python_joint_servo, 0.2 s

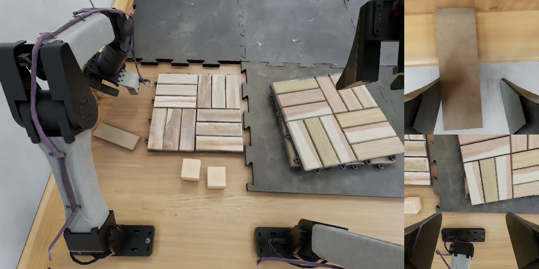R joints -11 84 109 -88 -5 -9, 267 -271 310, 46 0 -89, 0 -100 0, 87. L joints 1 136 115 -72 -41 90, 450 375 94, -4 66 -75, -100 -1 5, 76. Camera 58 3 560, 40 1 -92, 1 -100 -1
right.servo_j([-0.186, 1.471, 1.909, -1.534, -0.089, -0.166])
right.gripper.move(0.087)
left.servo_j([0.013, 2.369, 2.000, -1.248, -0.718, 1.574])
left.gripper.move(0.076)

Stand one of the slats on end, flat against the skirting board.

left.servo_j([-0.109, 2.316, 2.009, -1.321, -0.626, 1.469])
